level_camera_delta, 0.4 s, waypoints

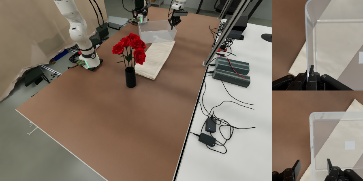R 30 466 1125, 7 100 1, 99 -7 12, 60. L 347 558 1163, -8 100 0, -99 -8 -12, 3. Camera 779, -2 81 58, 100 2 0

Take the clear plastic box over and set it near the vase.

R495546498500500500487 L500500500500499500497
